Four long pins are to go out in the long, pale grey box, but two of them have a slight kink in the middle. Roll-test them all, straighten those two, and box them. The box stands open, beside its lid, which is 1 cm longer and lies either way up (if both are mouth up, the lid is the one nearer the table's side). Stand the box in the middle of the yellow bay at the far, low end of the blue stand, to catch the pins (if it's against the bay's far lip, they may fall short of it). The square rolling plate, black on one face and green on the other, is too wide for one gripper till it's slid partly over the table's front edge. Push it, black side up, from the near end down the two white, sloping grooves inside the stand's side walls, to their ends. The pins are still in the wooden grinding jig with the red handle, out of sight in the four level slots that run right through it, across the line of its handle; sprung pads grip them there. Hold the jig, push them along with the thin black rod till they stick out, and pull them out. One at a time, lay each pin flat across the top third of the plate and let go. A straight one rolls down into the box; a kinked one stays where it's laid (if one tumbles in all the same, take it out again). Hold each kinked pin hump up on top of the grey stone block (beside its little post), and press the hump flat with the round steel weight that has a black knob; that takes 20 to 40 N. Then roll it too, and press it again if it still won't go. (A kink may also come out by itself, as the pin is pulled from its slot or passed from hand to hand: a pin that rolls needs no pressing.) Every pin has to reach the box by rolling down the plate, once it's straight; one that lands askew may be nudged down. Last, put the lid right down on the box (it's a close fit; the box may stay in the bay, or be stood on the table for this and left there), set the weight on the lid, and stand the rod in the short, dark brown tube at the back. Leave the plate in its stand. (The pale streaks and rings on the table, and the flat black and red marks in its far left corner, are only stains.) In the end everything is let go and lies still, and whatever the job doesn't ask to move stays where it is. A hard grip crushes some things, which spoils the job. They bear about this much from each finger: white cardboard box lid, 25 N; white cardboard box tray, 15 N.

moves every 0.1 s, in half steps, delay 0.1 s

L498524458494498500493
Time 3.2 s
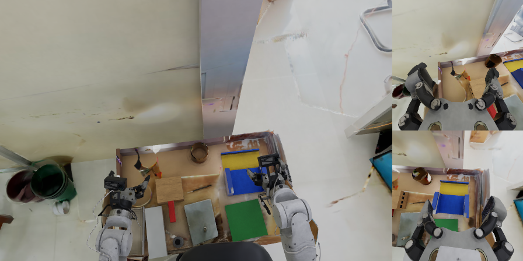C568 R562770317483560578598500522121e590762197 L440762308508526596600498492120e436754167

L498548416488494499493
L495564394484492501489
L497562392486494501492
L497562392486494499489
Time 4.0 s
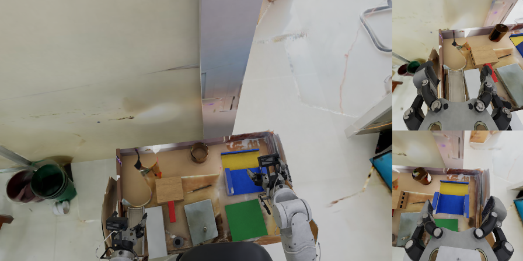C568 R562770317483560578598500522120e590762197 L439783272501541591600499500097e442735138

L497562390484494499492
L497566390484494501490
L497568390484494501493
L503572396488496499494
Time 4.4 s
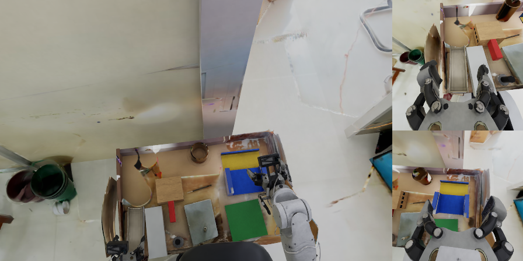C568 R562770317483560578598500522120e590762197 L438794251497549587600499504085e445722128

L506578400492496500500
L505552438494498500500
L503522476
hold
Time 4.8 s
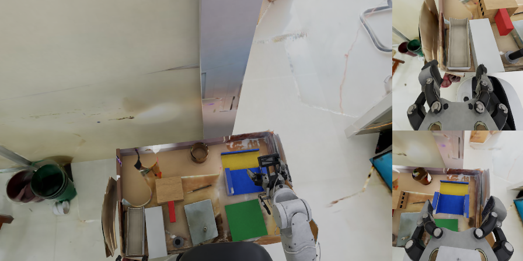C568 R562770317483560578598500522120e590762197 L439806236495553584600500506081e447717126

hold
L501524520
L502550540
L502544546
L500530538
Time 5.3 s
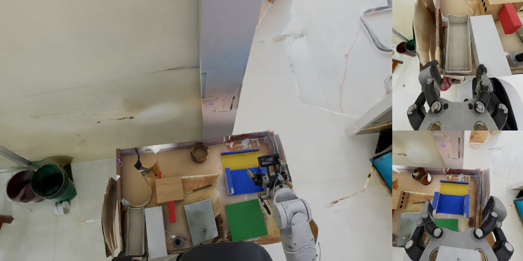C568 R562770317483560578598500522120e590762197 L439812240495554584600500506081e447722128

L499514522502500500495
L500500500500500500495
L500500500500500500495
L500504494498500500495
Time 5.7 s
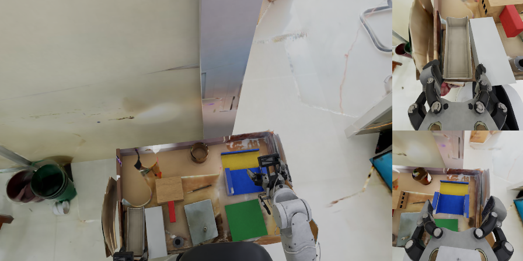C568 R562770317483560578598500522120e590762197 L439813243495553585600499506076e447726130

L500504502500500500495
L500500502500500500495
L500500500500500500495
L500500500500500500495
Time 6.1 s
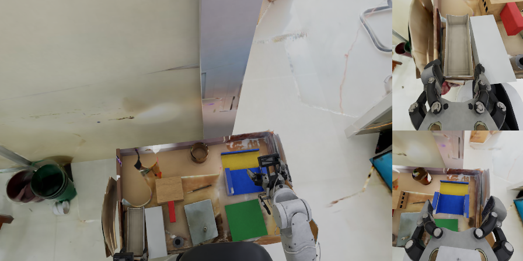C568 R562770317483560578598500522120e590762197 L439813242495553585600499506072e447725130

L502500500500498500507
L506498500500496500507
L506502504500496500505
L504504506
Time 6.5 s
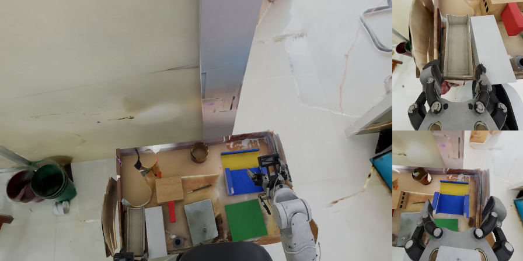C568 R562770317483560578598500522120e590762197 L439813242494553584600500507077e448726130

L500506508
L500506508
L500504506
hold
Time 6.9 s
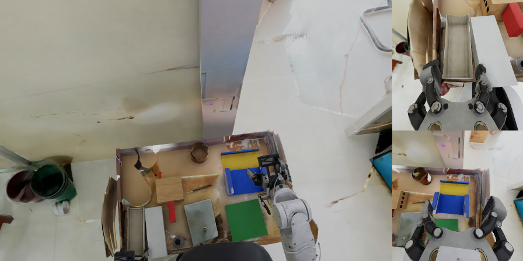C568 R562770317483560578598500522120e590762197 L440814244494553584600500508077e448727131

hold
hold
L500502500500500500495
L500502500500500500495
L500500500500500500495
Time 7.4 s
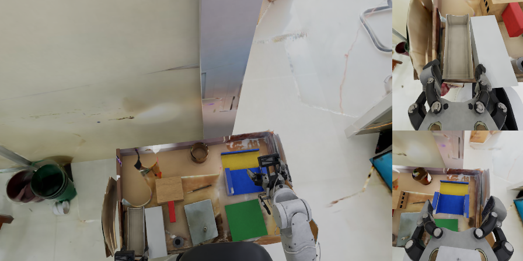C568 R562770317483560578598500522120e590762197 L440814244494553584600500508075e448727131

L500498500500500500495
L500498500500500500495
L500498500500500500495
L500498500500500500508
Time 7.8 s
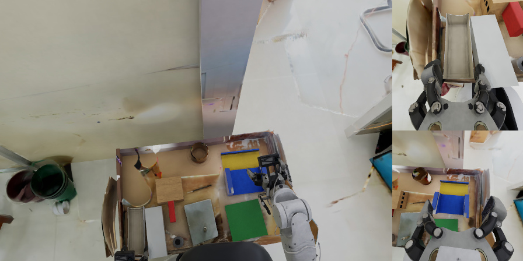C568 R562770317483560578598500522120e590762197 L440815244494553584600500508072e448727131

L500452506
L500408510
R476506489493474488495 L515400525504512500500
R453512480487448477495 L533418533502524500500
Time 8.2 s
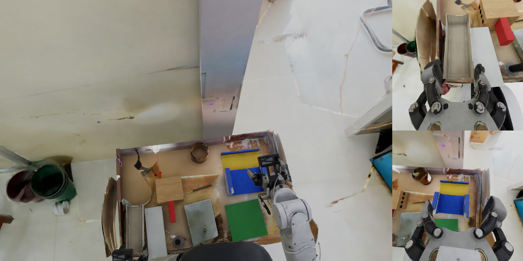C568 R561770316480562576597499526120e591762198 L440804246495554584600499506072e447723129

R449510480487442471495 L560450553502540500500
R449512480485442471495 L579470568502552500500
R447512480485440471495 L587480576504556502500
R449510482487440471495e556458589 L589480578506556500500
